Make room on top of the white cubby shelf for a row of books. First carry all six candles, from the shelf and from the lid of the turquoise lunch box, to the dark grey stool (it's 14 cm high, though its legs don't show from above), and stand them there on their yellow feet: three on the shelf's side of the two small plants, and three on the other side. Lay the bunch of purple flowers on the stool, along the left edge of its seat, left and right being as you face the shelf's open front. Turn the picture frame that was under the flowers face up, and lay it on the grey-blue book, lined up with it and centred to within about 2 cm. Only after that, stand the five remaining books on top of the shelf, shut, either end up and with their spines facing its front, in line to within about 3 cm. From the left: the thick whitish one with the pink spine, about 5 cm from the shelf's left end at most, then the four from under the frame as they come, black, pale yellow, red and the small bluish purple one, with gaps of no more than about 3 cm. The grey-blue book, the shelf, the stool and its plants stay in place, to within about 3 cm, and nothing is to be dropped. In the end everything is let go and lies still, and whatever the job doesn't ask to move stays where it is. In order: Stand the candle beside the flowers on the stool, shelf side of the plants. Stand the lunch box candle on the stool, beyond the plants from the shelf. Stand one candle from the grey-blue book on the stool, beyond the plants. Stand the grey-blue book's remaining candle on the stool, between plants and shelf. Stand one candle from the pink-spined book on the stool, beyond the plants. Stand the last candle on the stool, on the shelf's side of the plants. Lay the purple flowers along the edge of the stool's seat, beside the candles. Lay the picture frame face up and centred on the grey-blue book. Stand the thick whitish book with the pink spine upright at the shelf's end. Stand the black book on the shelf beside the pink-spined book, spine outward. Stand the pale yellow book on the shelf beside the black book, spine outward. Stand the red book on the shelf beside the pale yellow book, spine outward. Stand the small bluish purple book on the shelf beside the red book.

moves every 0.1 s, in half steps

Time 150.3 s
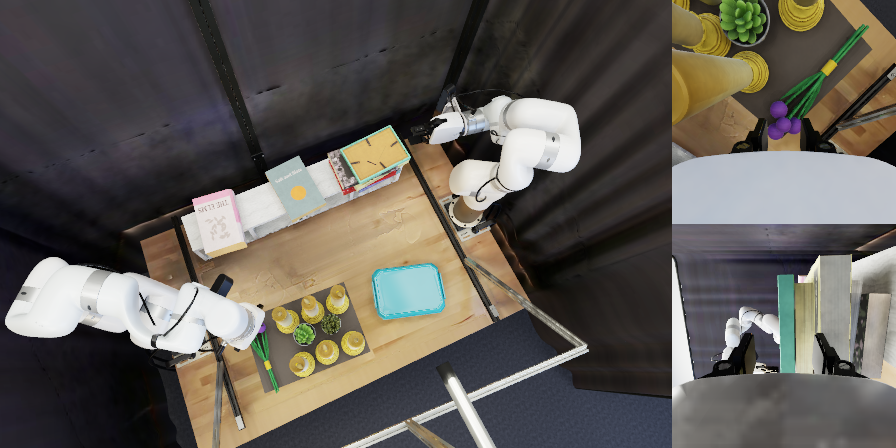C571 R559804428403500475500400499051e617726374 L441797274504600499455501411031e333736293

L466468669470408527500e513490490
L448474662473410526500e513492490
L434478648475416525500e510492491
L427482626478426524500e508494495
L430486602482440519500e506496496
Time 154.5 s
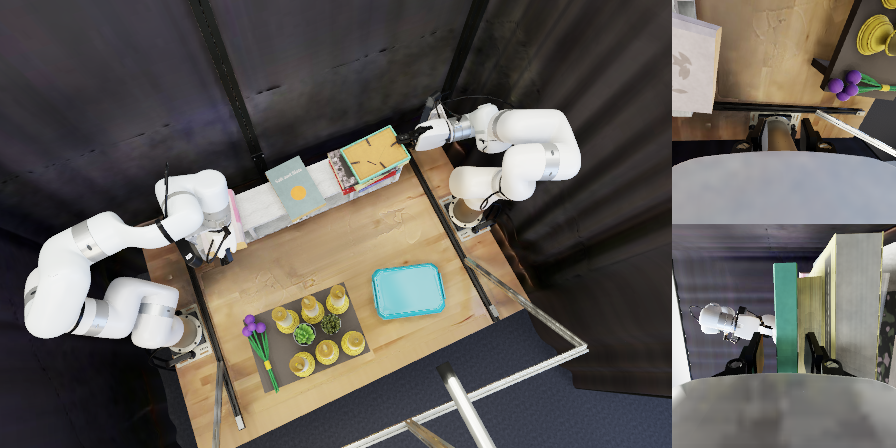C571 R547804421403500474500400499037e616728366 L417790323491593464555475421031e336734290

R500502500498500499463
R500500500500500500476
R500500500500500500486
R500500500500500500486
R500500500500500500486
R495468496
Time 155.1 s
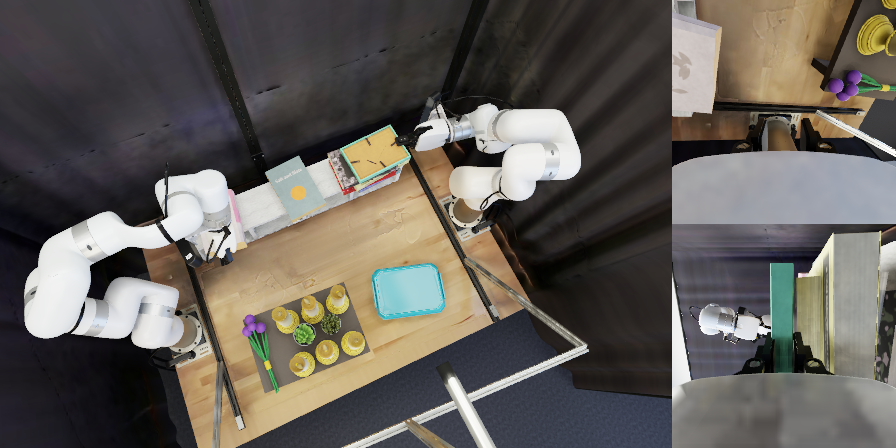C571 R547803421403500475500400501014e616729363 L417790323491593464555475421031e336734290

R490438494
R469426475
R448426458
R440434445506498500490
R439438442507498498490
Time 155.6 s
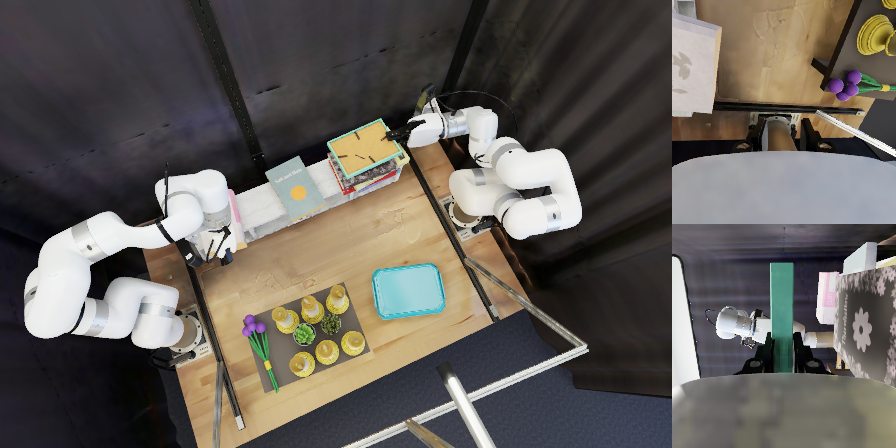C571 R537785415403498476501400502014e619743336 L417790323491593464555475421031e336734290

R438440439505496498490
R437436441505496498490
R436436443505498498490
R434432442506498500490
R433434440504496500490
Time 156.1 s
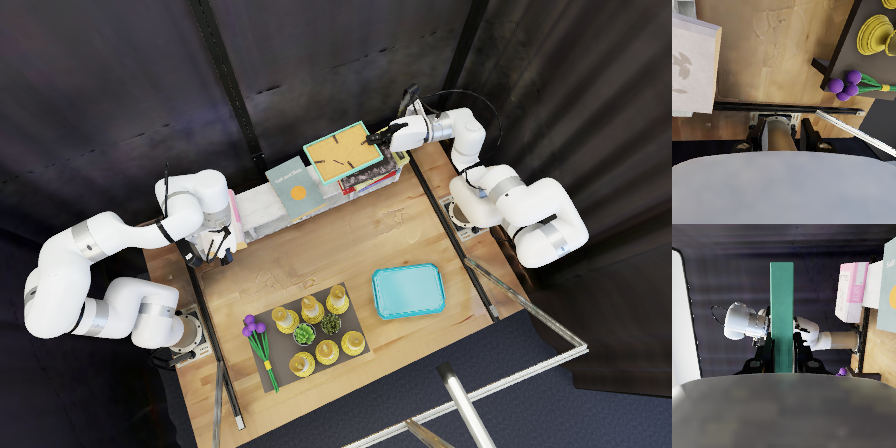C571 R518766401403499476501400502014e631761322 L417790323491593464555475421031e336734290

R434432442
R442438450
R449446454
R471470474
R492490488
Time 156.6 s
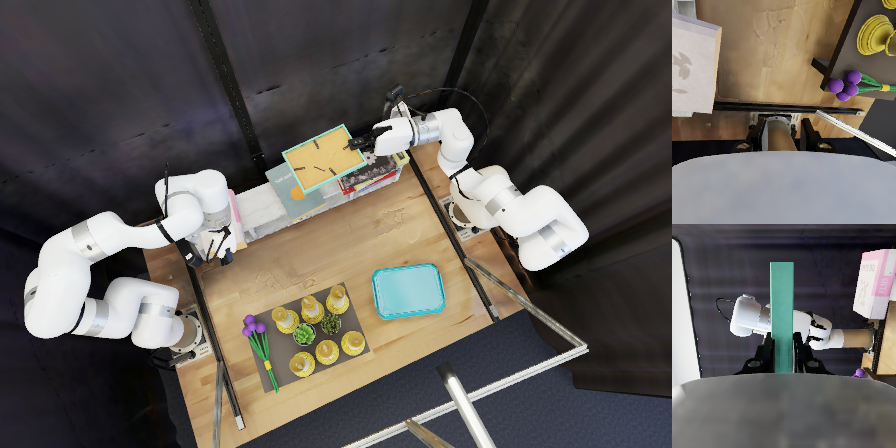C571 R507754391403500475500400500014e633762322 L417790323491593464555475421031e336734290

hold
hold
R498496499e499498502
R495490492493496502490e502490507
R489482479483490504490e505480515
R484472468476486508490e508470523
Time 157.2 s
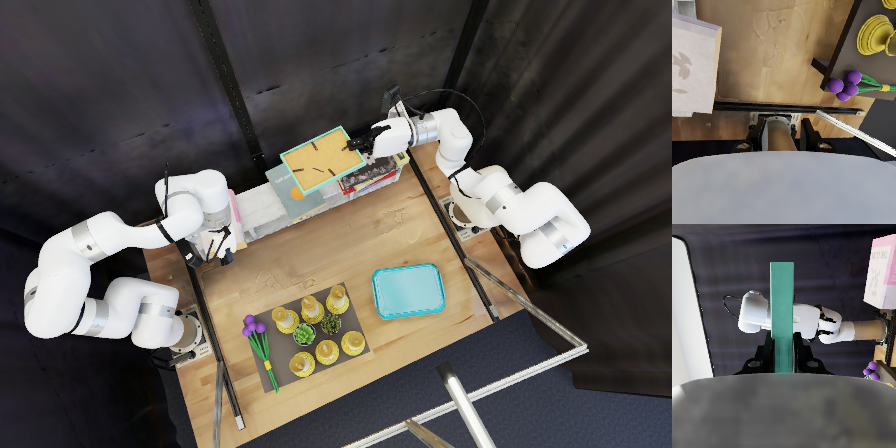C571 R506751388405495471503400509014e634759324 L417790323491593464555475421031e336734290

R479464460470482510490e512462530
R477458455463478512490e511454539
R475450454455474510490e510450545
R475446454449472510490e508446552
R476440456444470512490e505444560
